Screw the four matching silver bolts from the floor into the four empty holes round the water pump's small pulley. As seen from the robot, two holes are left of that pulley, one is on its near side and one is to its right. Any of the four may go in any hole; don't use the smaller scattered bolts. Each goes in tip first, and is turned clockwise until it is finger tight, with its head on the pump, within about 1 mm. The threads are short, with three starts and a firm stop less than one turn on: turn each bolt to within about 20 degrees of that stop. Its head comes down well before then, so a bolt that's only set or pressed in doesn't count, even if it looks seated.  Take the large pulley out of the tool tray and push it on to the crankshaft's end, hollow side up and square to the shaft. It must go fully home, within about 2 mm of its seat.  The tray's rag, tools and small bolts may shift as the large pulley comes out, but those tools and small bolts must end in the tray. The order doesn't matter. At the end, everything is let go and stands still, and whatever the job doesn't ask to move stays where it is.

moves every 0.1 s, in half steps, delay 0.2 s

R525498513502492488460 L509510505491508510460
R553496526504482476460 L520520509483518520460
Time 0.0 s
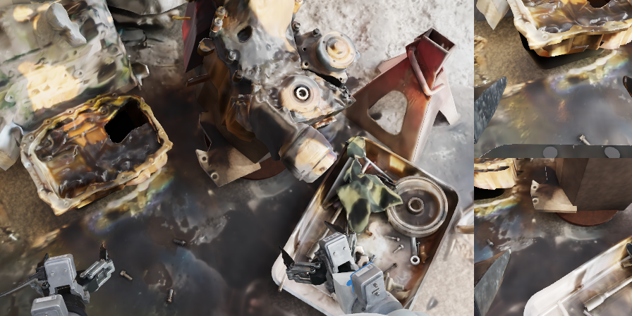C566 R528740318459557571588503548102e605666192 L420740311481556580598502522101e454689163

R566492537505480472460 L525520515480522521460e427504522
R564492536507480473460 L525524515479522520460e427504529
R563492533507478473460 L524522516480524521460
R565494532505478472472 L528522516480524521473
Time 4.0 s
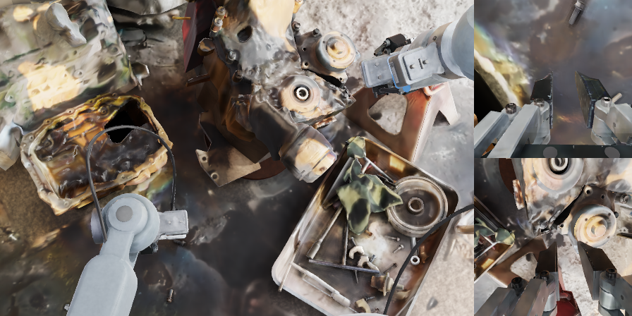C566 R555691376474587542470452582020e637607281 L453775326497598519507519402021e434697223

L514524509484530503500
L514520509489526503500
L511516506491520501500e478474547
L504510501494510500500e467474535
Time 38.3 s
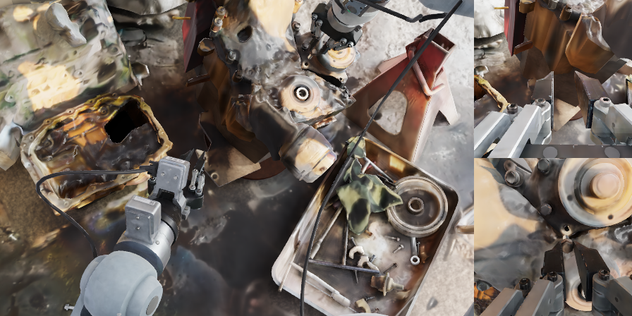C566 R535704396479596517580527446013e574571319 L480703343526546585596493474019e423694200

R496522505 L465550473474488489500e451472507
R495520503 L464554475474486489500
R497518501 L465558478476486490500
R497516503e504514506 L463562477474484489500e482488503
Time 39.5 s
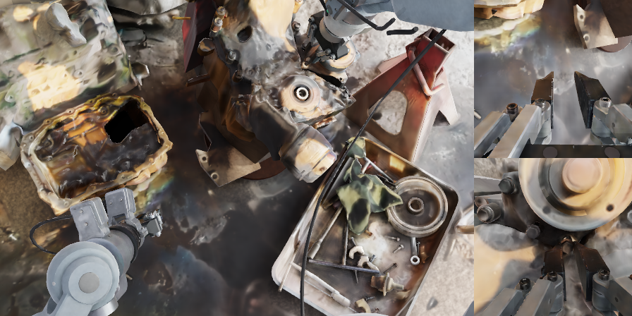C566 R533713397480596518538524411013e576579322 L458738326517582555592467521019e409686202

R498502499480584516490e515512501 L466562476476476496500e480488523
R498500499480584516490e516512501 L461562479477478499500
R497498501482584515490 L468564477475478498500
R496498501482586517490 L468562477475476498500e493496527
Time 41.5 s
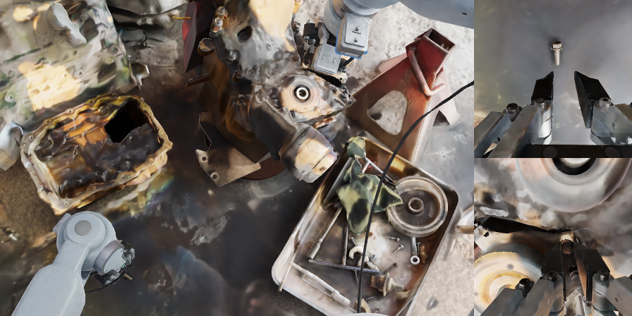C566 R533713397479596516404477514013e584585323 L436783306501600502556498583019e411687220

L494508500e487490513
L497502503e486490510
L494500504
L497500503
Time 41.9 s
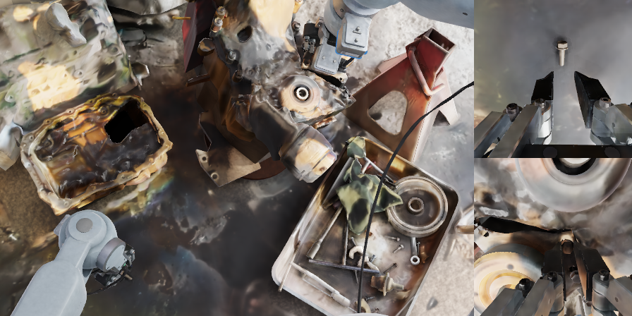C566 R533713397479596516404477514013e584585323 L436785305501600500553500585019e411687222

hold
hold
hold
hold
hold
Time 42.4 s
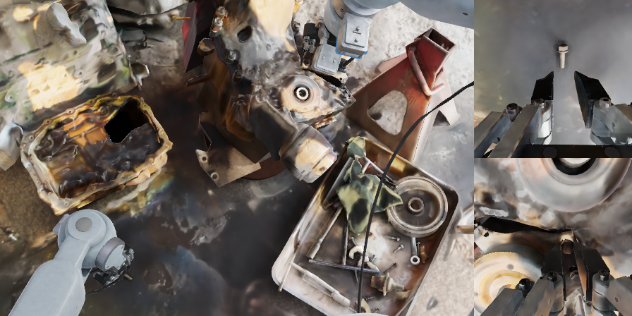C566 R533713397479596516404477514013e584585323 L435785306500600500553500585019e411687223

hold
R499498502500500500514 L500526500500502500500
R499498502500500500505 L501552503
L502554494
R502502494 L500542494
R505488491 L497526497
R508474490 L499516497
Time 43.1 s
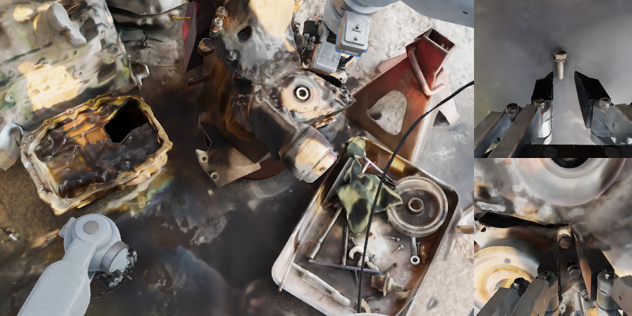C566 R533713398479596518404476514018e584585322 L435794306500600500554500584019e412688224

R507468492 L500506500500502500480
R508476490 L502502501500502500480
R508482490 L503502499500500500490
R507486492 L503500499500500500495
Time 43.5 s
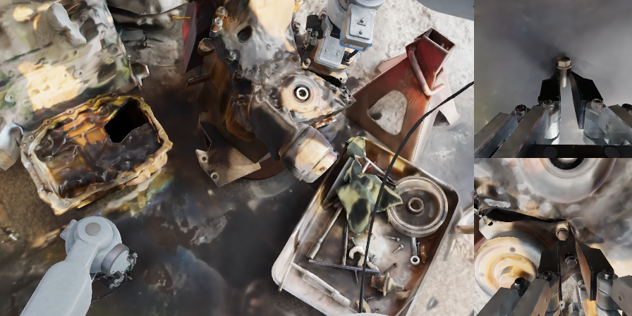C566 R534707397479596518404476514017e586582321 L435796306500600500554500584008e413688225

R506488494 L503500499500500500495
R506488494 L503500499500500500495
R506488494 Le492494504
R504488493 Le490494505
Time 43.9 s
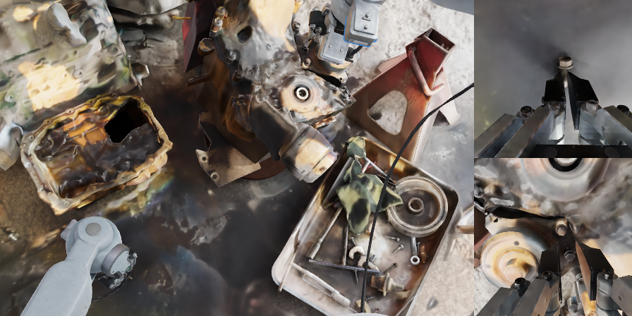C566 R534704397479596517404476514017e587580319 L435796306500600500555500584005e413688225

R504494493
R504500495
R504504495
R504502495
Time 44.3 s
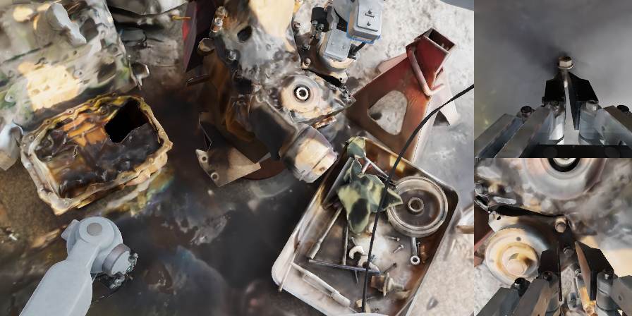C566 R535702396479596518404476514017e588579318 L435796306500600500555500584005e412687225

R504502495
R504504495
R501502496
hold
hold
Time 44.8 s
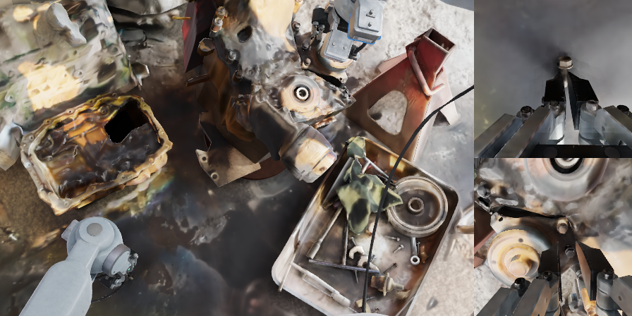C566 R535702396479596517404476514017e588579318 L435796306500600500555500584005e412687225

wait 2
R500500500503490499500 L498476499
R500500500505478497500 L498450499
R499500502505472497500 L512438515509510499495
R497500501503472497500 L527438528518520496495
R497498503506474496500 L535440528521524494495
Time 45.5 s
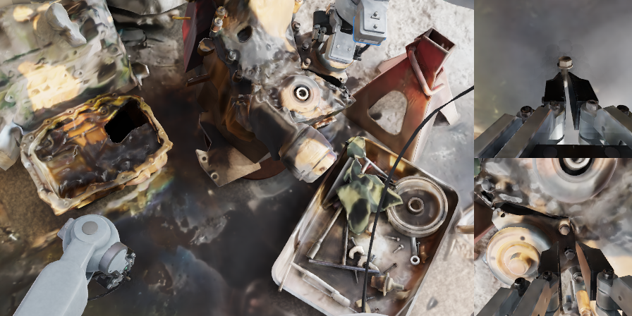C566 R536702395479596517403478503017e589579318 L435790306500600501556500583005e410686223

R497498503506474496500 L535442522520522496495
R496500499505472497500 L535442522520522496495
R497500501505472497500e485490501 L535442522520524496495
R498500499505474497500e476484503 L532440523520524498495
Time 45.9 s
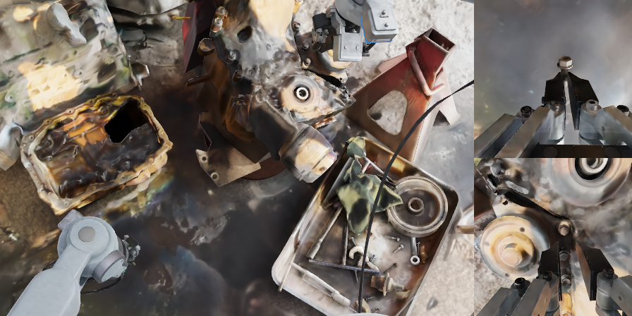C566 R535702395479596516403482482017e589579318 L441778312504599515567487573005e404683219

R501498503506472496500 L535440522521522501495
R501498504506472496500 L534440524521522501495
R499500502506474496500e473486504 L537442523522522499495
R496500501505474497500e463480503 L532442523521522501495
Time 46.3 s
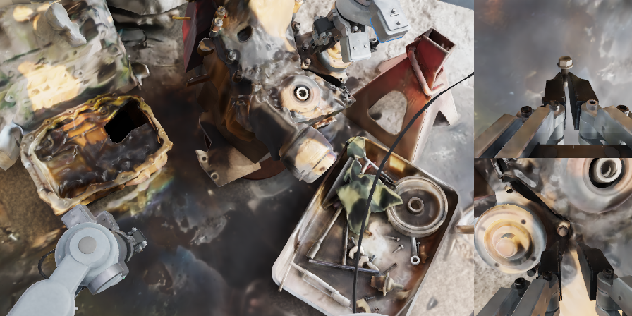C566 R536702395478596515409485461017e586578318 L447766317508596528578476558005e400679216

R501498503506472496500 L533440521520522502495
R501498504506472496500 L532438523522520503495
R498498506506472496500e466484501 L532438525522520503495
R497498503507472498500e457480503 L532440525522520503495
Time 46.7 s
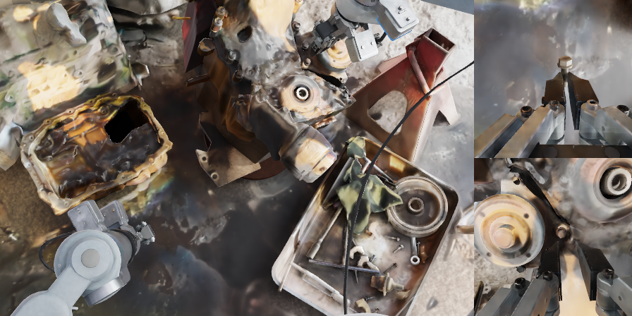C566 R535702395477596513418488443017e582575319 L453754322512590541586470541005e397676214

R503498503508472496500 L532440525523520506495
R506500502506472496500 L532440523523520506495
R497500501506472496500 L537440523523520506495
R497498503506472496500e476494503 L532440525523518508495
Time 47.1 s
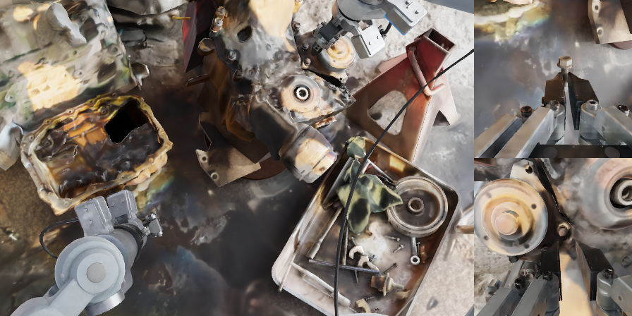C566 R536702395476596512432493427017e577573319 L459742327516583554592468523005e394674213

R497500501505472497500e476494503 L534442524523518508495e487484515
R501500504507472498500 L534442526523518508495e486484516
R501500503506472496500 L534444526522516509495
R493490496506472496500 L535442527524516510495
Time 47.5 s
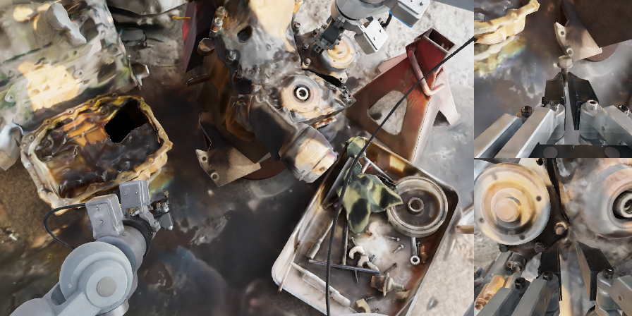C566 R535702395476596511448497415017e574572319 L466730332519574565595470505005e392671215

R487480489507472498500 L540442526525516508495
R483470482507472498500 L539444528525514508495
R479466474505472497500 L539446528524514510495
R474460470505470497500 L544442532524514510495
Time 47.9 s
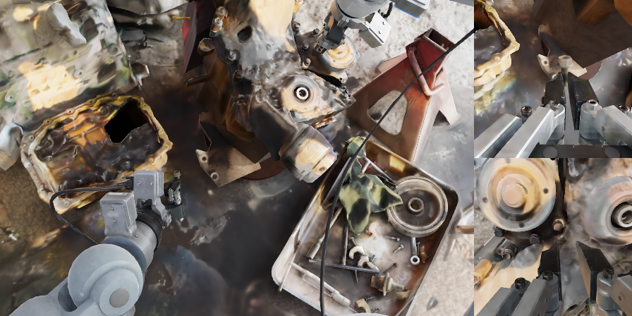C566 R534700394476596511466502406017e573570318 L472719338522563575597478490005e392670218

R475456468505470497500 L549436537524512510495
R470450463505472497500 L559428545523512512495
R469444460505472497500 L564426549523512512495
R468442458506470500500 L565428553525510513495
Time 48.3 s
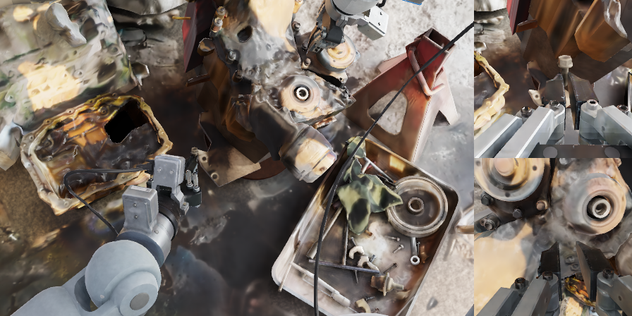C566 R530691388475596510486506401017e572562313 L481707345525551582597489478005e394672224

R468444458506470500500 L563436557525508515496
R468444456505472497500 L567440558525508515495
R468442458505470497500 L565440559525508515495
R465442459507470498500 L565444557525506515495
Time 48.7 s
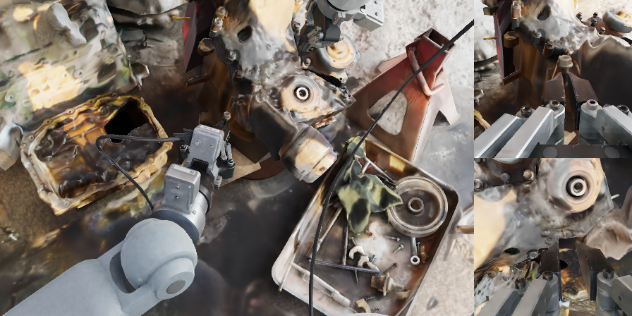C566 R524680380474596509507511401017e572554306 L496691356527538589595503470005e401674238

R467444460507472498500 L567442560525506515495
R472452463507470498500 L555454550525506515495e532480568
R478460472507470498500 L541462541525504515495e522476554
R487480483503482499500 L520486523513502511495
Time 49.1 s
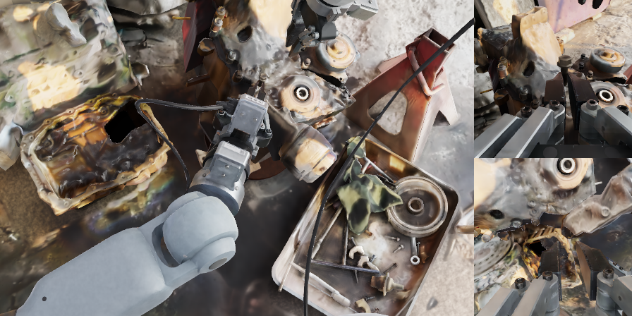C566 R518668372474596508527515405017e572547298 L510679367529523593592518466005e410673252

R491494495 L506496508
L497500503
hold
hold
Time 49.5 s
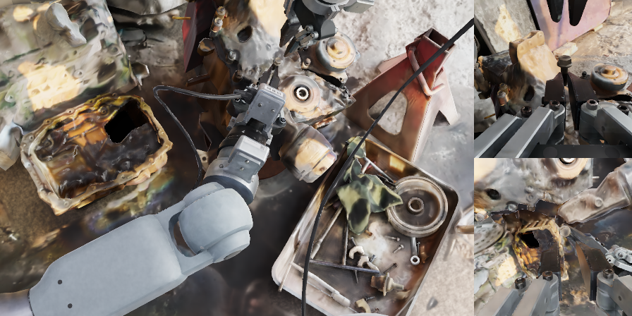C566 R516665369474596507536517408017e572545295 L514676371530517594591526467005e412670258

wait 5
R497514501497506501500
R497526503496508501500
R497528503494508500500
R496518505496508501500
R497514503
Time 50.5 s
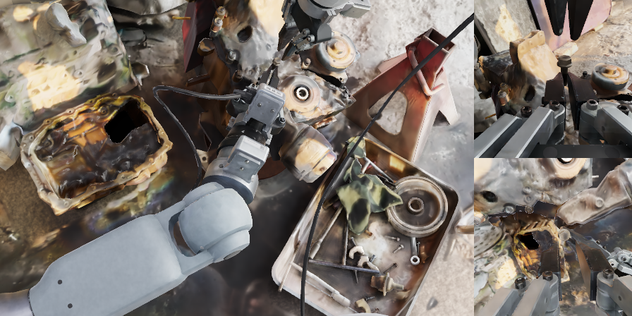C566 R516668369474596506534515407017e571546297 L514676371529517594591527467005e412670258

R497514501
R496516501
R496514501
R496512499
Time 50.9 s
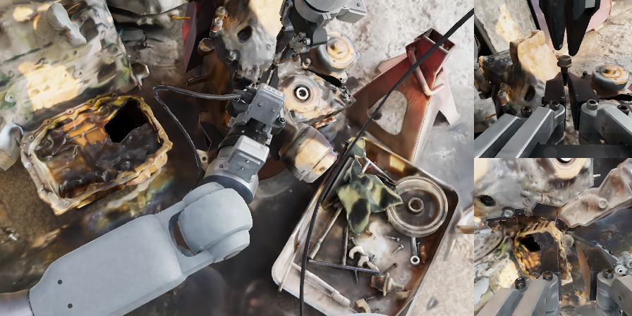C566 R515671370474596505532514406017e570548299 L514676371529517594591527467006e412670258

R498510499
R498506499
R499504497
hold
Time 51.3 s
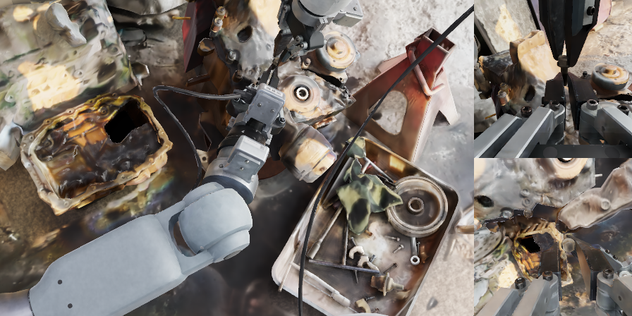C566 R514673370474596505532514406017e569548300 L514676371529517594591527467006e412670258

hold
hold
R500500500500500500483
R500500500500500500483
R500500500500500500488
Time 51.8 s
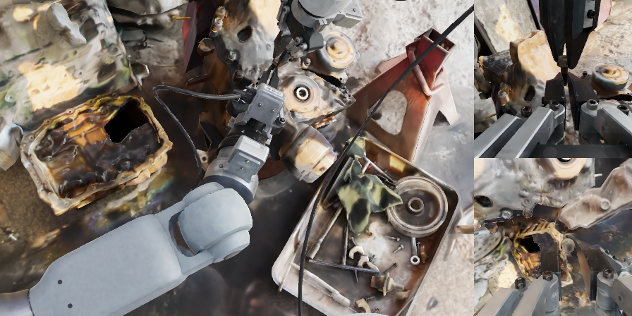C566 R514674370474596505532514406015e569548301 L514676371529517594591527467006e412670258

R500500500500500500488
R500500500500500500488
L500500500500500500515
L500500500500500500515
L500500500500500500512
hold
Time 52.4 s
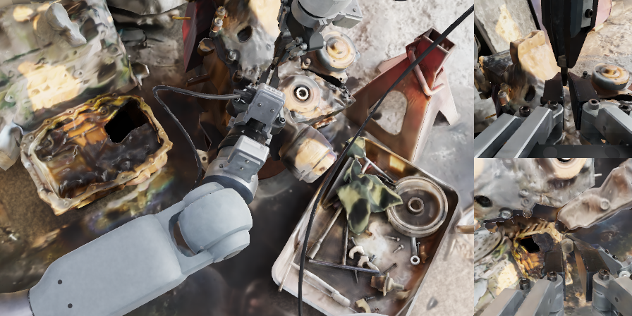C566 R514674370474596505532514406013e569548301 L514676371529517594591527467011e412670258

hold
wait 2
R522510516503494499490 L494496481
R544520532506488500490 L489492463
R559524538506488500490 L473512455490498492500
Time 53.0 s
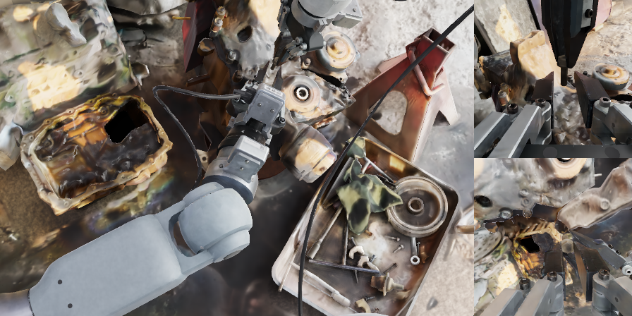C566 R515674370474596505533514407013e569549301 L513675371529517594591527467019e411671257

R557524538507488498490 L461532458480496485500
R554524539507486498490 L449536464478494482500
R557524538506486500490 L451534465478494482500
R558524540506488500490 L453536463478494482500
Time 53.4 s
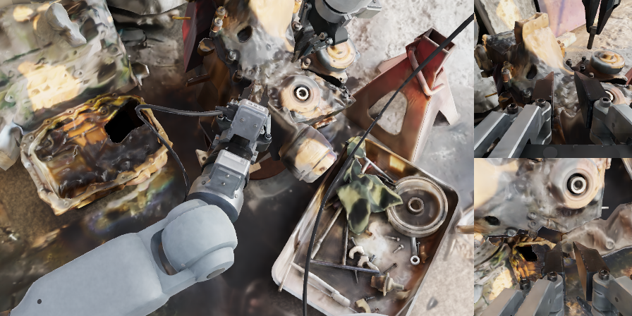C566 R525679377474596507543518411013e573552304 L507680363528524593593518467019e406672250

R556524540507488498490 L456534462478494482500
R556524540507488498490 L454534461478492482500
R557524538507488498490 L453534463480490485500
R559524538507488498490 L453536465480490485500
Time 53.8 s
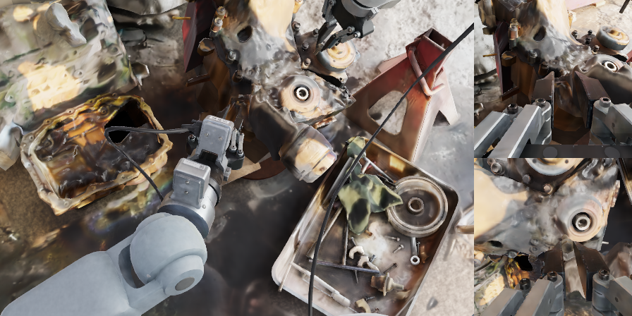C566 R535684385474596509552522418013e576557308 L496688356527536589596500471019e400672239

R557524538507486498490 L453536465480490485500
R559524538507488498490e542542518 L451536465480490485500
R557526538507488498490e547546516 L453538465478490484500
R550526540506488500490 L453540465480488485500
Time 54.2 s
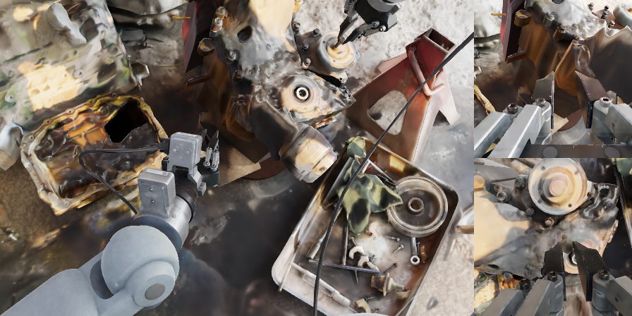C566 R547689392475596511561525425013e580563311 L486696349525547585597486479019e396672230

R547526541506486500490 L454540466482486485500
R552530540507486498490e532550517 L457544465479486487500
R553534538507488498490e539554515 L454542468479486487500
R534536532506490500490 L457538471481488487500
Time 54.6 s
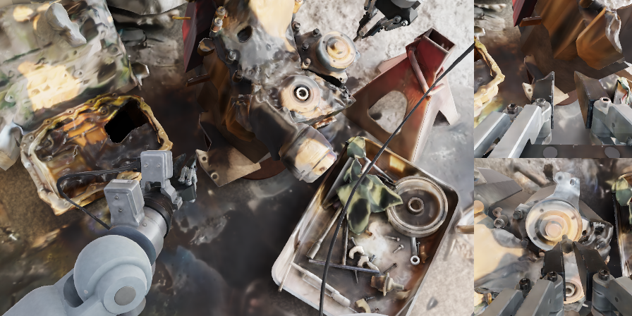C566 R557694399475596513569527433013e586571315 L477705342524557579596473491019e392670221

R520536528505490497490 L464534475484488491500
R515532520503492499490 L471528480487490494500
R511518512e513524506 L483518488493496496500
R504516508503496499490e514518503 L484514492494496498500
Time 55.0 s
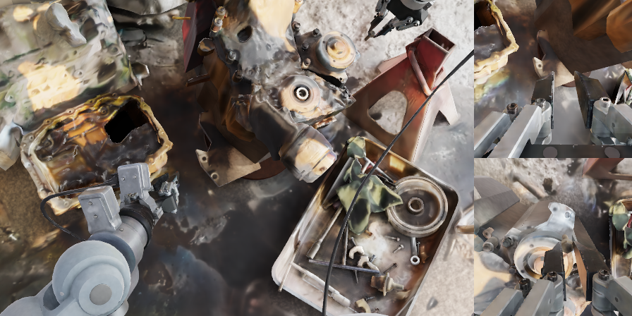C566 R563702405475596514575529440013e590580318 L469712336522565573593464503019e390668215

R497518508504496499490 L485516489493494496500
R497520503 L485516489493494496500
R499516502501496498490 L486516491494494498500
R499514502 L488512492496496499500
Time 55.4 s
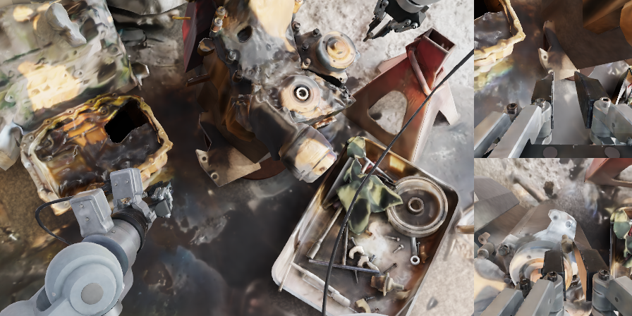C566 R564706407475596515577529443013e590584320 L466715334522567571592462508019e389668213

R497512503502496501490 L490512491495496496500
R499514504 L490512492495496496500
R499514502503498499490 L489510494
R499508502 L491508495
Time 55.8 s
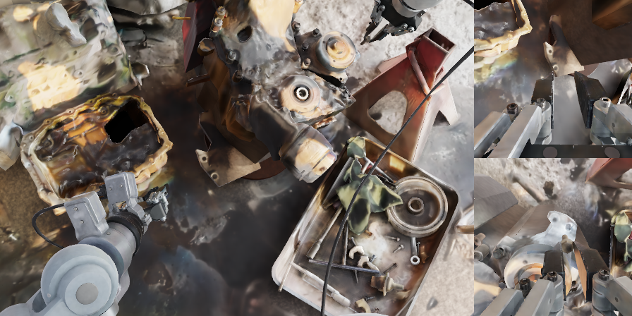C566 R563709407475596516578529445013e590586321 L464718333521569569591461512019e389667212

L497504497
hold
hold
hold
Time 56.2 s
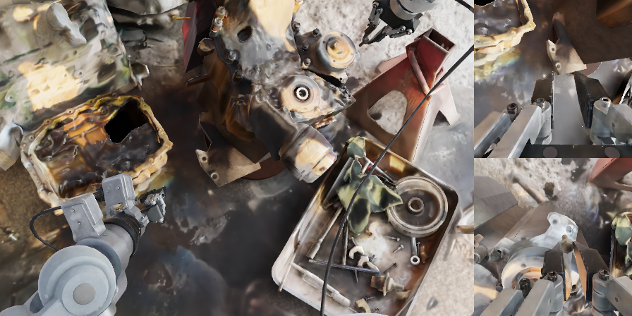C566 R563710408475595516579530446013e589587321 L463719332521570568591460513019e389667211

R500514500 L482522485491492495500
R499528502 L465542473482484492500
R497532501 L451552469477480492500
R496526505 L455548470480482491500
R496520507 L453550470482482492500
R496518505e477510511 L454552468480480491500
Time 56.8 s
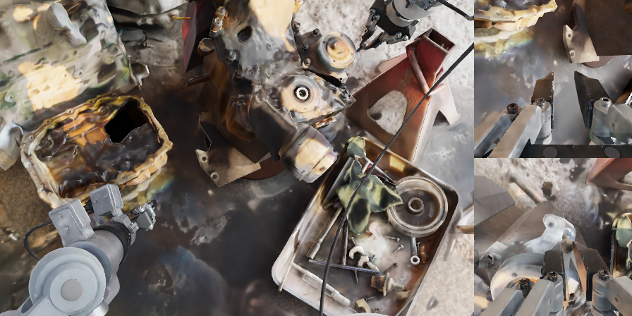C566 R562715408475596516579530446013e588589322 L457727327519577561586457527019e388666208

R497516503e477508511 L454552466479480493500
R499516502 L453550470481480494500
R497512501 L454550468481480494500e506508483
R497510501 L452552467480480496500e508510484
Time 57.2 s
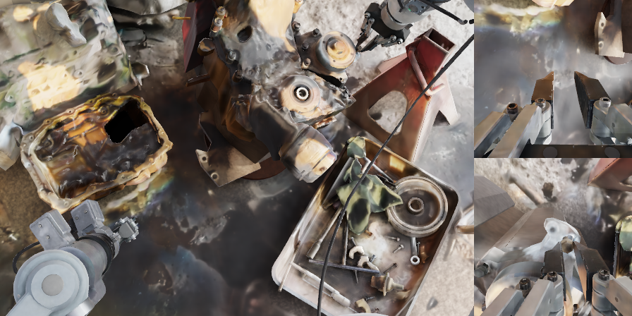C566 R561719409475596517579530446013e585591324 L448737320516584552578457545019e387665204

R499506502489536507490 L456552467480478496500
R500502500479574512490 L458550469480478496500
R500504500479584514490 L458550467480478496500
R498504499479584514490 L456550468482478496500
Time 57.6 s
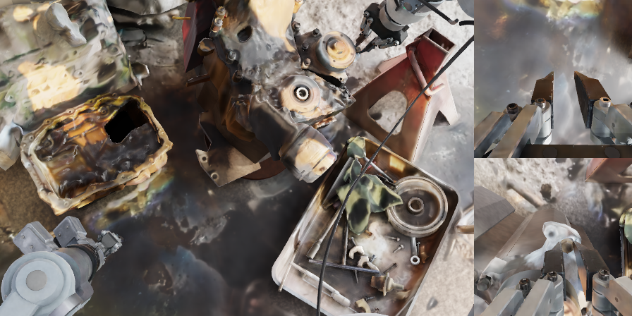C566 R561720409476596516566528430013e584593325 L439747313512590542569462562019e388666202

R498504499478586516490 L456552467482478496500
R500504500478584516490 L456552467480478498500
R500502500479584514490 L456552467482478498500
R500500500479584514490 L458550469484478499500
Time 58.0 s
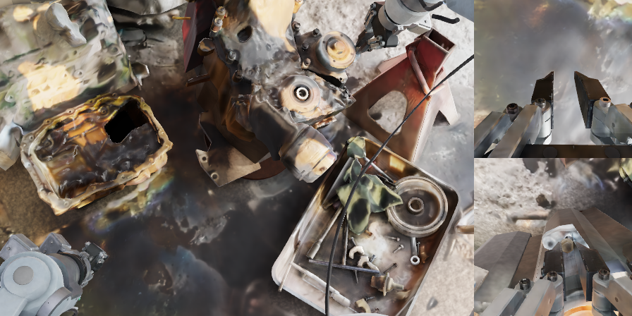C566 R561720409476596516507518402013e587594324 L430757306509594532556469577019e389667201

R500500500479584514490 L454552466481476500500
R500500500478584516490 L458550467481476500500e518522502
R500498500478584516490 L458550467483476501500e518524502
R500498500480584515490e507504498 L458550467483476501500
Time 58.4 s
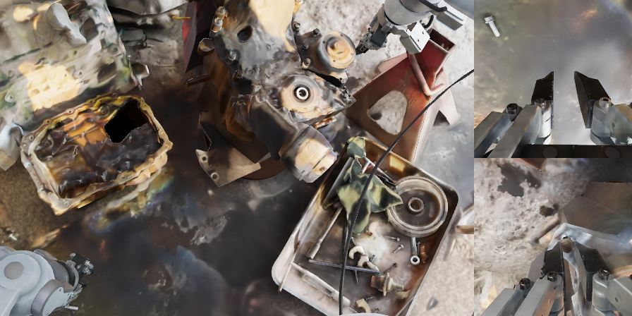C566 R560721409476596515438497421013e591597324 L420769299505598519541481589019e391670201

R499498502481578513490e497498501 L460548468483478501500
R502498501484562510490 L466540474487482502500
R500498500487550508490 L472530482489486501500
R499498502494526506490e486492504 L484514491494492500500
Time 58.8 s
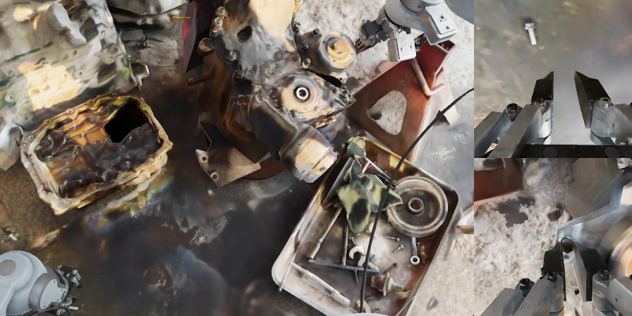C566 R560721409476596516408483464013e592598323 L413777293502600509528490596019e394673202

R499498502494522504490e479486506 L485512493496492501500
R502498501492528504490 L487514494496492501500
R502498501494524504490 L488514492495494503500
R502498501495520503490 L489510494496494501500
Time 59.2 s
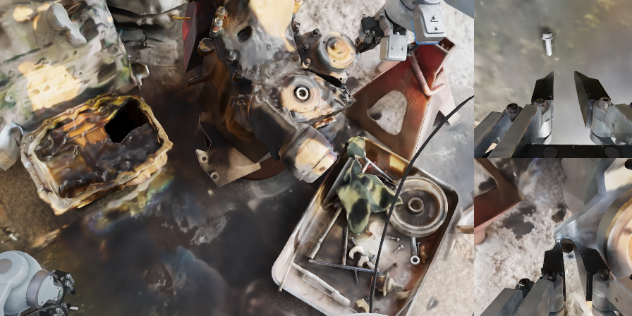C566 R560721409475596516403477489013e590597324 L409781290501600505521495598019e395674203

R501498503495518503490e484490505 L493510496496494501500
R501498503495518503490e482490504 L491510495497496501500
R504498501497518503490 L493508496497496501500
R502498501497518503490 L492510493496496501500
